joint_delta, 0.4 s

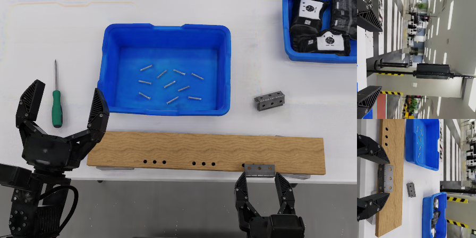R joints 30 -43 46 -131 -24 4 -57, 258 -123 102, 87 2 -49, 2 -100 0, 64. L joints 40 2 7 -135 11 -5 -13, 396 231 300, 98 -15 10, -15 -99 5, 104. Camera 152 5 854, 29 6 -95, 4 -100 -5

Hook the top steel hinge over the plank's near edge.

R511546532604585395503489
